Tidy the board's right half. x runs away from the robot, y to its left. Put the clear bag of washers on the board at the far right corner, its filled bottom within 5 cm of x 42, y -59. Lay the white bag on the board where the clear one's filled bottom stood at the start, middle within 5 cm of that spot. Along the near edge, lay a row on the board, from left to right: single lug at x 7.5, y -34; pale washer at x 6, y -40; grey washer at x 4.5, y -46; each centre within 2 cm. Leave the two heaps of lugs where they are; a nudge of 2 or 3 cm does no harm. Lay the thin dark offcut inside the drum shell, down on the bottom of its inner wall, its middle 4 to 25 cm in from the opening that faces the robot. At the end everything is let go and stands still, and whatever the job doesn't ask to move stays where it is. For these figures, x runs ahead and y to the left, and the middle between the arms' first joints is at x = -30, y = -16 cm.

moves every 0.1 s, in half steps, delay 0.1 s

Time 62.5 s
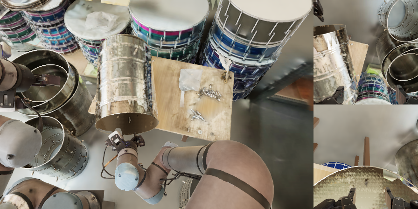C561 R467715328488569571401500484053 L407632344501587549400501500087

hold
hold
hold
hold
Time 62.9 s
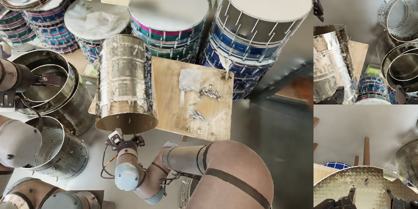C561 R467715328488569571401500484053 L407632344501587549400501500087

hold
hold
hold
hold
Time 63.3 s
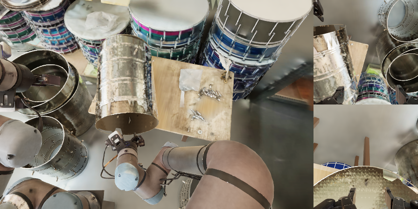C561 R467715328488569571401500484053 L407632344501587549400501500087

done
